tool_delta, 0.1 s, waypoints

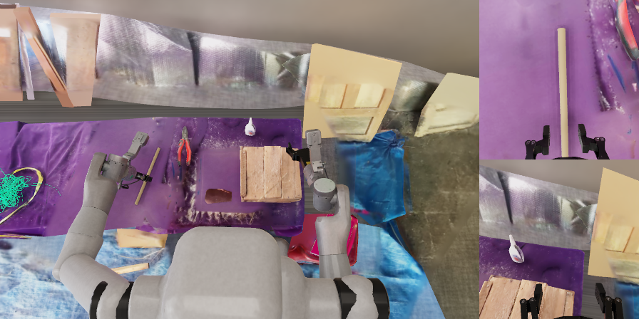R 204 1113 425, -12 55 82, 99 -1 15, 70. L -389 1280 360, 5 98 18, 96 1 -29, 39. Camera 1337, -1 95 32, 100 1 0

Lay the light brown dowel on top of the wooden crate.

L500502524500499500499
